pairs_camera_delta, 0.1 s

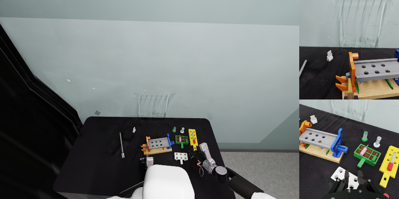R 300 377 1070, -43 -23 87, 88 -32 35, 18. L -16 434 1117, -10 -44 89, 100 -4 9, 14. Camera 1197, 3 -70 -71

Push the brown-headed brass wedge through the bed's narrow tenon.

R: grip=-1 | L: position x=+2 y=+10 z=+8 rotation rx=-0.7 ry=-0.1 rz=-0.3 grip=-14
